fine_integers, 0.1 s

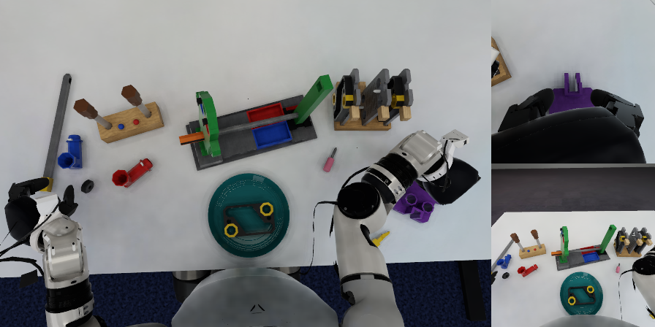R 273 -407 57, 45 -33 -83, -51 -86 6, 49, tips -14 52 126, -16 111 124, -48 41 56. L 241 388 73, 69 -7 -72, 30 93 20, 35, tips 10 55 124, 11 98 131, 47 35 55. Camera 155 15 692, 20 -1 -98, -3 -100 1
27293,-40685,5685,27269,-7237,7965,4861,-1421,5245,12623,-1612,11054,12396,-4825,4090,5576,24147,38792,7299,4644,23378,902,3468,970,5489,12448,1068,9774,13145,4699,3512,5499

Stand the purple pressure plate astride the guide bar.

27318,-40664,5678,27281,-7232,7979,4611,-1425,5219,12626,-1620,11083,12399,-4824,4090,5575,23442,41522,6070,3306,24027,518,4119,949,5564,12437,1047,9687,13124,4699,3512,5498
